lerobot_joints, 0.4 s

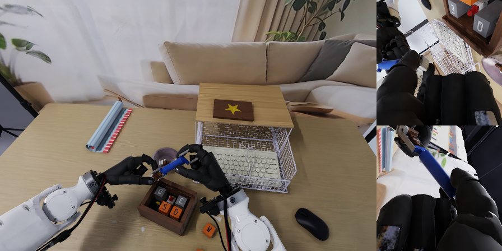R joints -102 -82 74 -99 -10 -29 5, 405 7 265, 1 91 42, -100 1 0, 17, tips 6 -132 204, 12 -152 195, -20 -127 106, -7 -125 94, 13 -116 90. L joints 75 -41 -42 -84 -11 -34 -3, 415 87 177, -28 -96 2, 95 -28 -15, 19, tips -13 138 205, 4 161 198, -19 130 106, -5 129 94, 12 123 88. Camera 93 -24 719, 70 1 -72, 1 -100 -1
{"right_j1.pos": -101.6, "right_j2.pos": -81.8, "right_j3.pos": 73.8, "right_j4.pos": -98.7, "right_j5.pos": -10.1, "right_j6.pos": -28.9, "right_j7.pos": 5.1, "right_grip.pos": 17, "right_thumb_x.pos": 6.5, "right_thumb_y.pos": -131.6, "right_thumb_z.pos": 204.2, "right_index_x.pos": 12.3, "right_index_y.pos": -151.8, "right_index_z.pos": 195.5, "right_middle_x.pos": -20.3, "right_middle_y.pos": -127.4, "right_middle_z.pos": 106.3, "right_ring_x.pos": -6.6, "right_ring_y.pos": -125.2, "right_ring_z.pos": 94.4, "right_little_x.pos": 13.5, "right_little_y.pos": -116.0, "right_little_z.pos": 89.8, "left_j1.pos": 74.7, "left_j2.pos": -41.1, "left_j3.pos": -42.4, "left_j4.pos": -84.4, "left_j5.pos": -11.1, "left_j6.pos": -33.5, "left_j7.pos": -2.5, "left_grip.pos": 21, "left_thumb_x.pos": -12.8, "left_thumb_y.pos": 138.2, "left_thumb_z.pos": 205.3, "left_index_x.pos": 3.6, "left_index_y.pos": 161.2, "left_index_z.pos": 197.7, "left_middle_x.pos": -19.2, "left_middle_y.pos": 130.0, "left_middle_z.pos": 105.5, "left_ring_x.pos": -4.6, "left_ring_y.pos": 128.6, "left_ring_z.pos": 94.2, "left_little_x.pos": 12.0, "left_little_y.pos": 122.7, "left_little_z.pos": 87.7}

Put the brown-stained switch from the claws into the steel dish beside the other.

{"right_j1.pos": -101.6, "right_j2.pos": -81.8, "right_j3.pos": 73.8, "right_j4.pos": -98.7, "right_j5.pos": -10.1, "right_j6.pos": -28.9, "right_j7.pos": 5.1, "right_grip.pos": 0, "right_thumb_x.pos": 6.3, "right_thumb_y.pos": -131.6, "right_thumb_z.pos": 204.3, "right_index_x.pos": 12.2, "right_index_y.pos": -151.9, "right_index_z.pos": 195.5, "right_middle_x.pos": -20.3, "right_middle_y.pos": -127.4, "right_middle_z.pos": 106.3, "right_ring_x.pos": -6.7, "right_ring_y.pos": -125.3, "right_ring_z.pos": 94.4, "right_little_x.pos": 13.5, "right_little_y.pos": -116.0, "right_little_z.pos": 89.8, "left_j1.pos": 72.6, "left_j2.pos": -43.3, "left_j3.pos": -42.2, "left_j4.pos": -81.6, "left_j5.pos": -11.3, "left_j6.pos": -33.4, "left_j7.pos": -4.0, "left_grip.pos": 0, "left_thumb_x.pos": -12.9, "left_thumb_y.pos": 138.2, "left_thumb_z.pos": 205.4, "left_index_x.pos": 3.5, "left_index_y.pos": 161.4, "left_index_z.pos": 197.9, "left_middle_x.pos": -19.2, "left_middle_y.pos": 130.0, "left_middle_z.pos": 105.5, "left_ring_x.pos": -4.6, "left_ring_y.pos": 128.6, "left_ring_z.pos": 94.2, "left_little_x.pos": 12.0, "left_little_y.pos": 122.7, "left_little_z.pos": 87.7}
